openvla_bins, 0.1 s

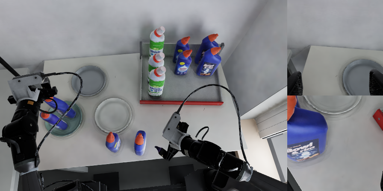R 81 159 769, -50 -1 87, 52 -81 28, 93. L -365 -42 699, -21 -61 76, 97 -22 9, 65. Camera 974, 0 -39 -92

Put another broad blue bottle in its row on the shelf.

128 131 127 128 126 124 254 128 128 128 128 128 128 181
